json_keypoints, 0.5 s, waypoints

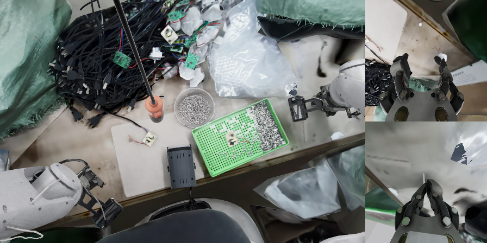R 318 -501 11, 0 0 -100, 99 -11 0, 0. L 266 214 97, 0 0 -100, -53 85 0, 73. Camera 217 -43 1054, 16 -5 -99, -28 -96 0
{"right": {"points": [317.6, -501.3, 130.8, 308.0, -500.0, 10.8, 327.9, -502.2, 10.8]}, "left": {"points": [266.8, 214.1, 216.8, 241.5, 253.4, 96.9, 291.0, 174.4, 96.7]}}

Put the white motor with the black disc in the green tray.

{"right": {"points": [311.1, -502.0, 139.7, 293.6, -500.7, 19.7, 328.4, -504.7, 19.7]}, "left": {"points": [269.8, 270.8, 213.6, 239.8, 305.7, 93.6, 300.0, 236.3, 93.6]}}
